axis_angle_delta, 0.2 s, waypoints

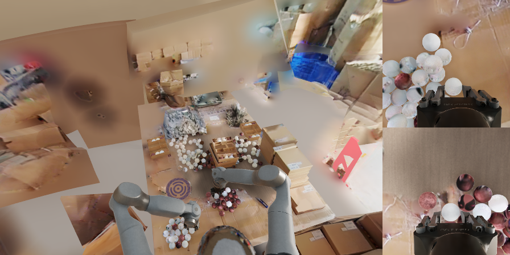R 512 -126 26, 0 0 -100, 18 -98 0, 41. L 303 67 35, 1 1 -100, -19 -98 -1, 36. Camera -51 68 1310, 70 -4 -71, -8 -100 -2

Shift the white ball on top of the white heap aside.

right position: 0.0 0.0 0.0; rotation: -0.27 0.67 0.69 0.1; gripper: 2.5
left rotation: -0.02 0.00 -1.00 0.5; gripper: 4.9
